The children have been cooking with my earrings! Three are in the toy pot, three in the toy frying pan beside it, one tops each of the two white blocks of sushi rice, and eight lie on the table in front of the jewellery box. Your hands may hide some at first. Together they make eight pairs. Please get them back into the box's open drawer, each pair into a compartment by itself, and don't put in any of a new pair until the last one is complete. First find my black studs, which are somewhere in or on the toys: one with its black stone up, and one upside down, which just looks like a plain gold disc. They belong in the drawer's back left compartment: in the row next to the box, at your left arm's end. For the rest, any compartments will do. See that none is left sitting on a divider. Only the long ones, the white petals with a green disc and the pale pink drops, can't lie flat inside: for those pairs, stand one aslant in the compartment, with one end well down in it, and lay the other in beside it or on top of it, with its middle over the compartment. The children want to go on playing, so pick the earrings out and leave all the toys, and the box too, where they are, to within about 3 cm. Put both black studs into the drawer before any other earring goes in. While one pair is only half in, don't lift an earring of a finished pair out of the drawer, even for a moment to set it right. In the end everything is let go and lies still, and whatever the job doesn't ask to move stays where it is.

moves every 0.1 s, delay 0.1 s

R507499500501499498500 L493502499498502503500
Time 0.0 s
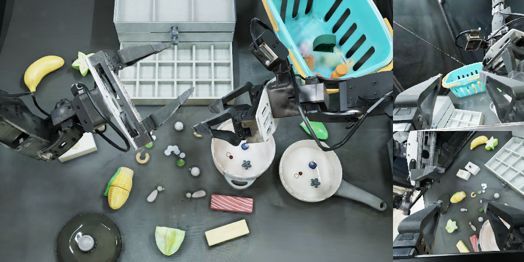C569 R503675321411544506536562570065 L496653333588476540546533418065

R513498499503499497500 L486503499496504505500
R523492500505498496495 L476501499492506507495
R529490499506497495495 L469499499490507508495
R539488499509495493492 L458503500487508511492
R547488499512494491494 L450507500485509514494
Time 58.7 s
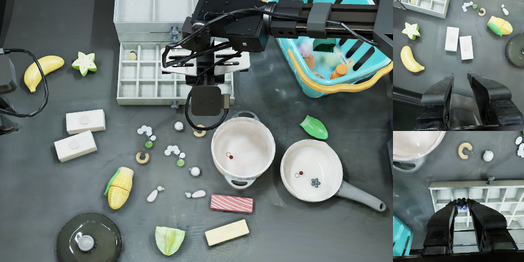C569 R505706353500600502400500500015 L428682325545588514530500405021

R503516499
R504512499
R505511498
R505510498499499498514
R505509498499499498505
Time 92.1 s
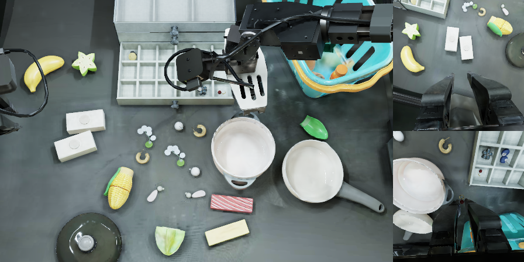C569 R524699345503600500492500600006 L428682325545588514530500405020

R483527526500506500494
R492531515500504500494
R497526506
R500520504
R502514504
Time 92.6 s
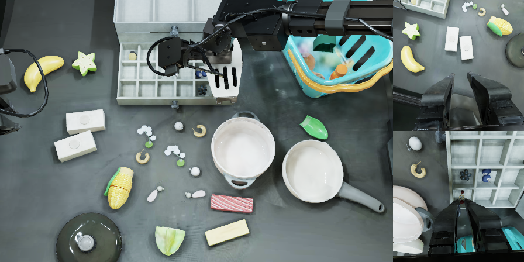C569 R517709353503600500498500600006 L428682325545588514530500405020

R504511502
R505507502
R506505502
R506504502499501499514
R505504502500501499505
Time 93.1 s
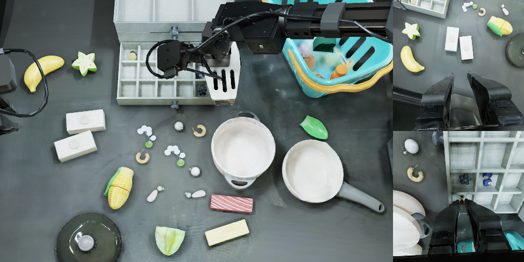C569 R516711353503600500499500600008 L428682325545588514530500405020

R505504502
R504502501
R503502501
R502501501
hold
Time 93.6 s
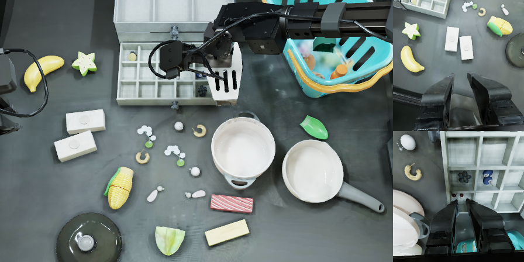C569 R517712354503600500499500600011 L428682325545588514530500405020

hold
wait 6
R498485500 L508503499499499501500
R497472501500500502500 L516506498498497501500
R510461492501501504500 L532511497495491503500
R524455484501502506500 L544514496492485504500
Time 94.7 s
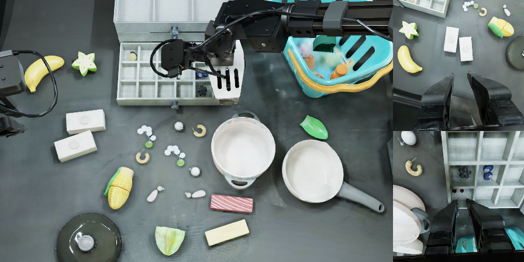C569 R519709353505600500500500600011 L431684324543589514534498406020

R542461471501503510500 L547516495487477506508
R552468463502504514500 L546516495485471508508
R555474458502506520500 L542514496485467510510
R555477456502507524500 L539512497486465511506
R555479456501507524500 L537512498487463512507
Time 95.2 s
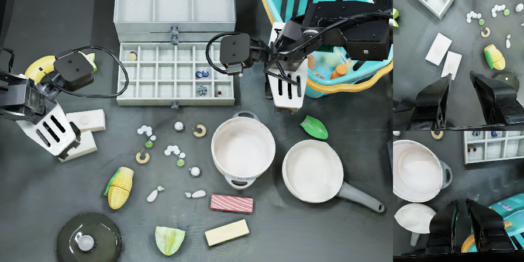C569 R539694341484599503509498600011 L450692322525596509570488429031

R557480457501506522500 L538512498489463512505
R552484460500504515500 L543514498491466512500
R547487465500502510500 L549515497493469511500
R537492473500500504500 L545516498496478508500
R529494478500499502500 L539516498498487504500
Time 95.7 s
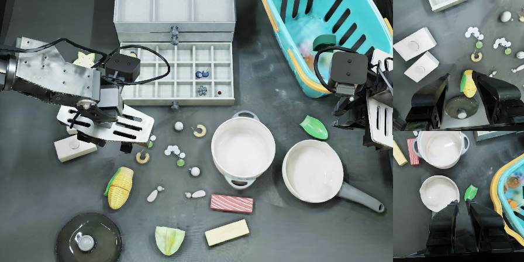C569 R562684325457590508520501598011 L469700320503600502597498476037

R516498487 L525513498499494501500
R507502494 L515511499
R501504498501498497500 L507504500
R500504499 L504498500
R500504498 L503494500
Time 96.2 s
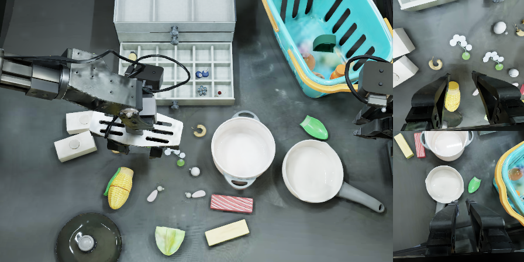C569 R567682321455589508520501598011 L477708320498600501599502484037

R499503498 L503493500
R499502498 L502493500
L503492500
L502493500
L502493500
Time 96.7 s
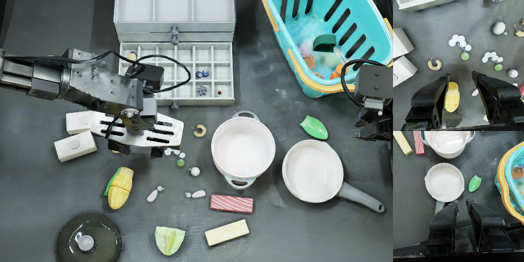C569 R568683320457590508518500598011 L477708320499600501599502484037

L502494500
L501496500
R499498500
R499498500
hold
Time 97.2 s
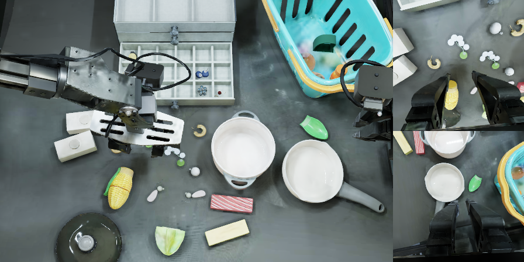C569 R568683320458590508518500598011 L478706320500600501599500485037

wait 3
L492501502500499500500
L484501504500498500500
L473502508500494501500
L467503511500490501500
L470503512500491501500
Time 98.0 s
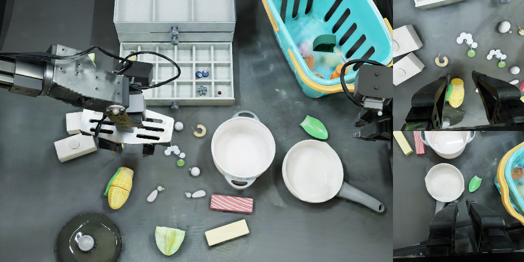C569 R567683320457590508518500598011 L472705321501600501599499488037

L475504510500495501500
L483505506500497502500
L490504504
L494505503
L494505503
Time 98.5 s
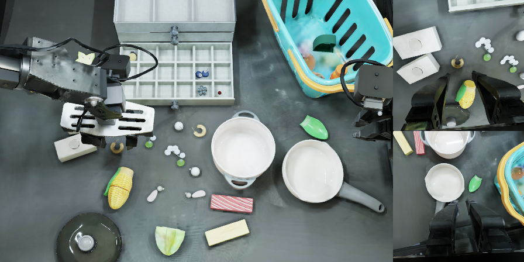C569 R567683320457590508518500598011 L466705323501600501600499494037

L494505503
L494505503
L496504503
L498503502
L499502500
L499502499
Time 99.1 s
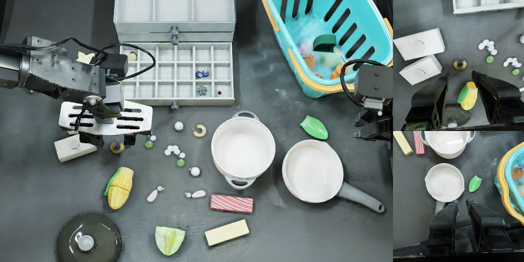C569 R567683320457590508518500598011 L465706324500600501600500495037

hold
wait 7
L499508501
L499515502
L498518502
L499517502
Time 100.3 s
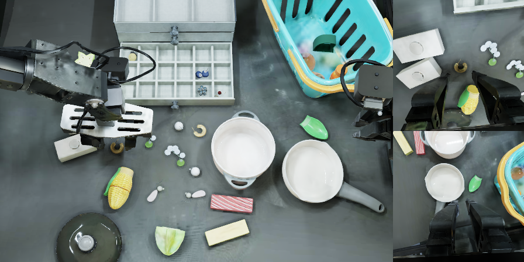C569 R567683320457590508518500598011 L465709324500600501600500495037

L499514502
L500511501
L500506501
L499504501
L499504501
